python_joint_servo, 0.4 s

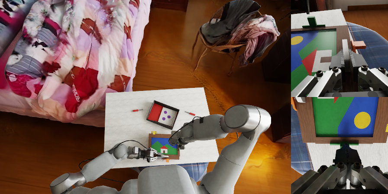R joints -110 -69 44 126 88 -22 -7, 297 -178 139, 1 0 -100, 100 -9 1, 0. L joints 42 -41 35 -106 -24 -1 40, 238 -75 101, -10 -91 -41, -99 11 0, 8. Camera 49 49 1391, 44 -2 -90, -6 -100 -1
right.servo_j([-1.919, -1.210, 0.765, 2.206, 1.527, -0.391, -0.120])
right.gripper.move(0.000)
left.servo_j([0.741, -0.718, 0.602, -1.851, -0.425, -0.023, 0.690])
left.gripper.move(0.008)

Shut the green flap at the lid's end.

right.servo_j([-1.795, -1.190, 0.683, 2.243, 1.478, -0.356, -0.206])
left.gripper.move(0.000)
